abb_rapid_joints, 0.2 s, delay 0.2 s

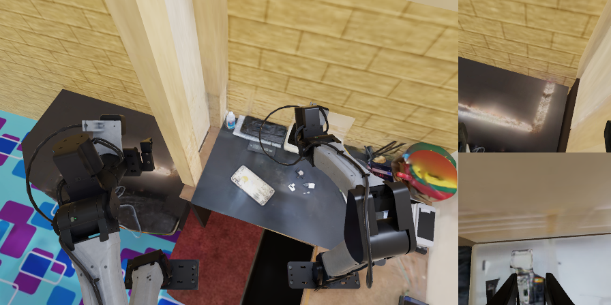R joints 10 97 58 -16 18 25, 419 -211 76, 59 -22 -78, -35 -94 -1, 20. L joints 18 52 65 -48 15 9, 274 271 299, 83 -1 -55, 0 -100 1, 98. Camera -12 33 868, 42 1 -91, 0 -100 -1
T_ROB_R: MoveAbsJ [9.9,97.1,58.3,-15.9,18.2,24.9], vmax, fine, tool0;
T_ROB_R: g_MoveTo 20.1;
T_ROB_L: MoveAbsJ [17.7,51.7,64.8,-48.2,15.0,9.2], vmax, fine, tool0;
T_ROB_L: g_MoveTo 98.2;

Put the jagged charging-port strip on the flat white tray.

T_ROB_R: MoveAbsJ [9.3,97.3,56.2,-12.6,16.7,23.3], vmax, fine, tool0;
T_ROB_R: g_MoveTo 16.6;
